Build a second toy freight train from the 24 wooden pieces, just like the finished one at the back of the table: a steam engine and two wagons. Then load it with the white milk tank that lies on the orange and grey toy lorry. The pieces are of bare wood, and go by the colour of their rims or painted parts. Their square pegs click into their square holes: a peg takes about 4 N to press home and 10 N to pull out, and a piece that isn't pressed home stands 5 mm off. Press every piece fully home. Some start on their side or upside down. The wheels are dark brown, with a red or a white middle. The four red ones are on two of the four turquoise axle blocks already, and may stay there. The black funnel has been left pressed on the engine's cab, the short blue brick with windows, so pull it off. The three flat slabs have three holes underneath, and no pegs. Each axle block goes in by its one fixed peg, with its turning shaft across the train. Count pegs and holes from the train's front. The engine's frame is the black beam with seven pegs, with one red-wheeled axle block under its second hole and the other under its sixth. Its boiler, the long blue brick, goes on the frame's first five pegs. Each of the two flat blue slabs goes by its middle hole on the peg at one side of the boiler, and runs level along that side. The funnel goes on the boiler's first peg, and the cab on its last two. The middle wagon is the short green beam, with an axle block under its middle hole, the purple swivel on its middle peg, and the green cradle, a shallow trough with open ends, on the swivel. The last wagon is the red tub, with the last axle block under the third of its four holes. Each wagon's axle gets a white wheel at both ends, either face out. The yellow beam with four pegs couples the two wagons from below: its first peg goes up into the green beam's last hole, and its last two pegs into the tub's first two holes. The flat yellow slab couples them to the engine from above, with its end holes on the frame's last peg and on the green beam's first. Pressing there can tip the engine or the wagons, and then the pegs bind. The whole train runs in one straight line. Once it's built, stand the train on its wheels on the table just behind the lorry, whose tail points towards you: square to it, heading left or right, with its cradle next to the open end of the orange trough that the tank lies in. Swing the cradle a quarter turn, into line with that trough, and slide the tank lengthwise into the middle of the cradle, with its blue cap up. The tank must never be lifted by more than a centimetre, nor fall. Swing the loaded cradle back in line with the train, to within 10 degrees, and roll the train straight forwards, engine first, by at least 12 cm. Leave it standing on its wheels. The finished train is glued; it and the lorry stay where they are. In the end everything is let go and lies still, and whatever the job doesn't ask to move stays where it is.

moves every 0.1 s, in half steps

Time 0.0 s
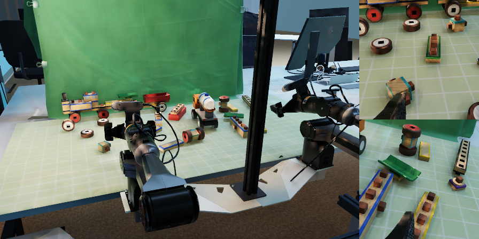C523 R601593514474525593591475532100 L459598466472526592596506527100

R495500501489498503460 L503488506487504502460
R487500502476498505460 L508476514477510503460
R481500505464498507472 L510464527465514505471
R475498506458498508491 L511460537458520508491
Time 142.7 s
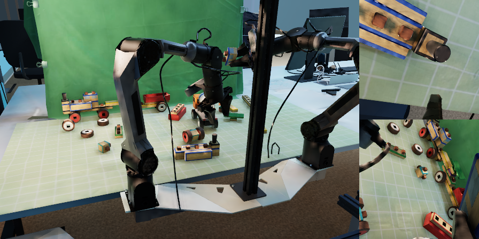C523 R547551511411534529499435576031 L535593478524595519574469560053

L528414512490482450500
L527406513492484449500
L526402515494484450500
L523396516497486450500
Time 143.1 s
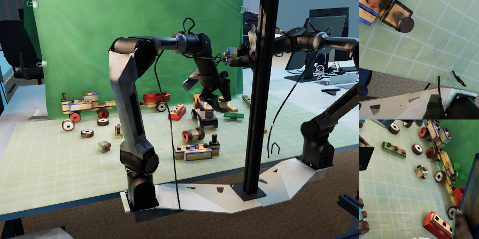C523 R547551511411534529499435576031 L538581481544588518557457570053

L519392518500486449500
L515416511502492462500
L512414512503492463500
L511406513506492462500
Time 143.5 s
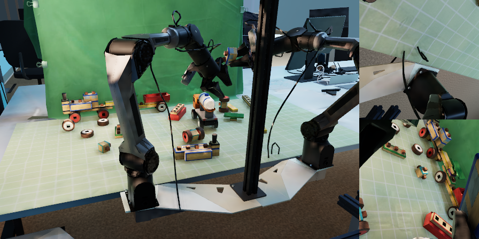C523 R547551511411534529499435576031 L540570483560578521542448574053

L509412512507494465500
L507404511509494464500
L503398511509494461500
L501402510509494464500
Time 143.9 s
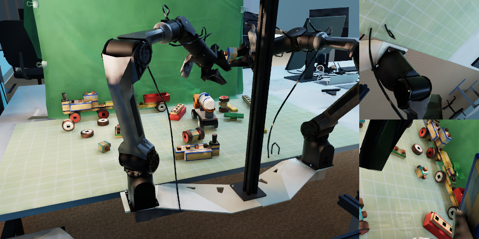C523 R547551511411534529499435576031 L540558486571566526528440575053

L499398509512494463500
L496394507512494463500
L497396505514494464500
L497404526511492465500
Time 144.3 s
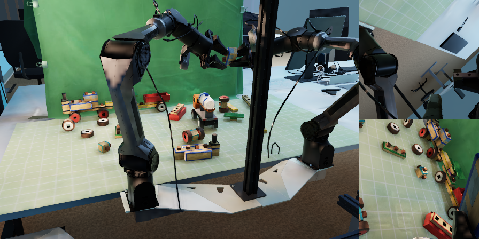C523 R547551511411534529499435576031 L539546488580552531513435574053

L499418541510492467500
L501432549508490470500
L502454536506494478500
L505474535504494486500
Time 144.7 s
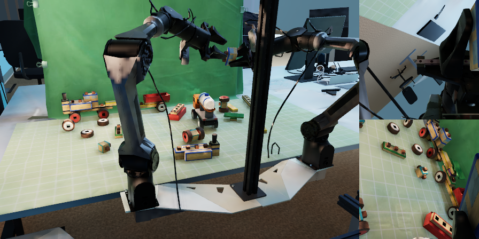C523 R547551511411534529499435576031 L539539494584542534503434575053

L506486534504496493500
L505492535503494495500
L504492533503494495500
L503490530504494493500
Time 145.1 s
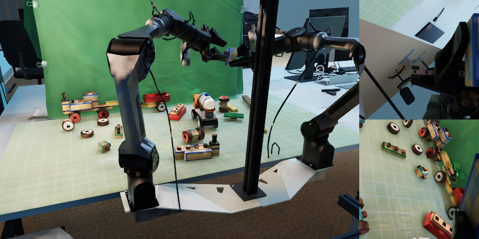C523 R547551511411534529499435576031 L539541497584543534502435576053

L503488527506496494500
L502486524506496494500
L503486523506496494500
L503484523506496494500
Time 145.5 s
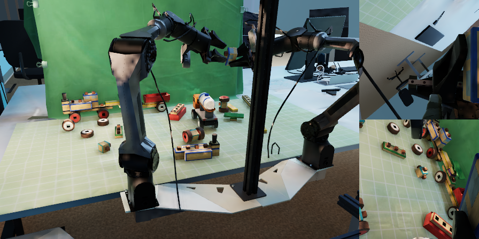C523 R547551511411534529499435576031 L540543500583543535501437577053

L502482520506496494500
L503478515506496494500
L502476513508496493500
L501476510508496493500
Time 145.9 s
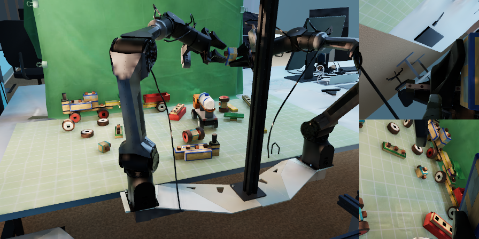C523 R547551511411534529499435576031 L540544501583543535501437577053

L499476509506496494500
L500478507506498494500
L500478507506498494500
L501478505506498494500
L501478505506498494500
L501478505506498494500
L501478505506498494500
L501478505506498494500
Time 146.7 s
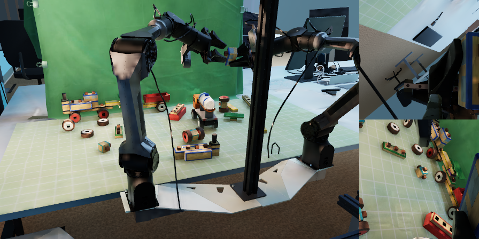C523 R547551511411534529499435576031 L540543501583543535500436577053

L501480505506498494500
L499484506506498497500
L500490504
L499492502
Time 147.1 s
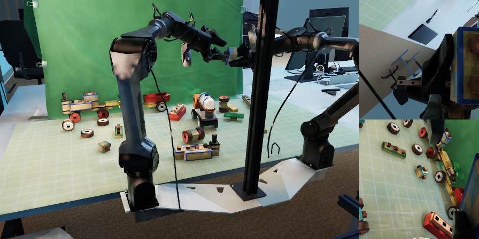C523 R547551511411534529499435576031 L540541502584541537498435576053

L499494502
L499496502
L499494502
L500496500
L500496500
L499496502
L497496501
L497496501
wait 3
L513502505500502500500
L524506510
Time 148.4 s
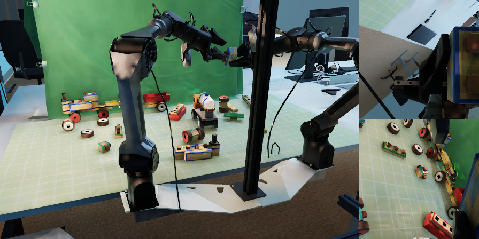C523 R547551511411534529499435576031 L540541503584540537498434575053

L530510513501502498500
L531514511
L526514511
L524512507
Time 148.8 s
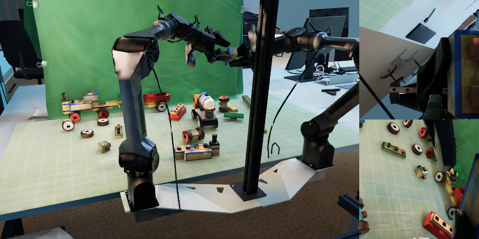C523 R547551511411534529499435576031 L544543505584540537498434575053

L522512506
L516508505
L516506505
L518508506
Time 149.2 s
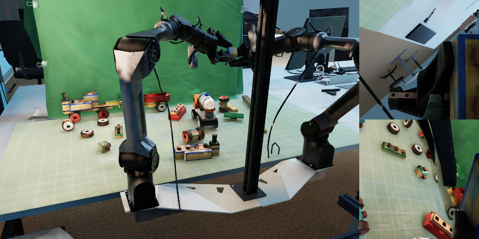C523 R547551511411534529499435576031 L546543506584539537498434575053

L516506505
L511506502
L507504500
L505504499
L505504499
L505504499
L505504499
L505504499
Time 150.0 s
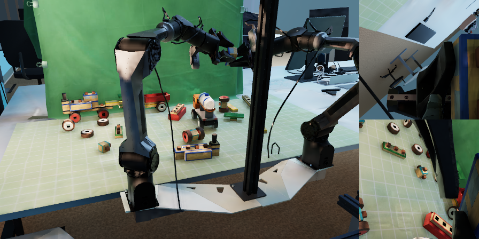C523 R547551511411534529499435576031 L548544506584539537498434575053

L504504500
L502504501
hold
hold
hold
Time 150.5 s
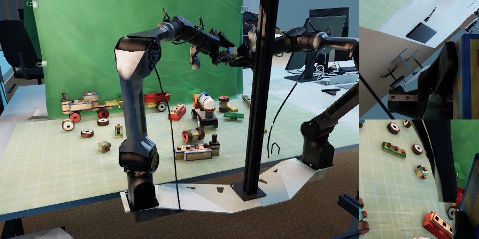C523 R547551511411534529499435576031 L548544506584539537498434575053

L500502500499500502466
L500502500499500502466
L500502500500500500479
L500502500500500500489
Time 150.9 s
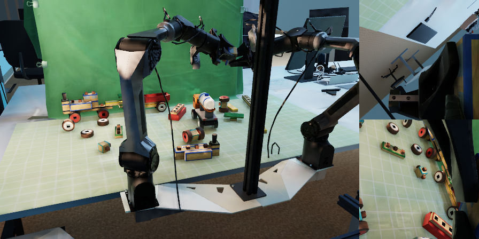C523 R547551511411534529500435576031 L548544506584540537498434575031

L500502500500500500489
L500502500500500500489
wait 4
R500500500500498500522
R500500500500498500522
R501502498500498500515
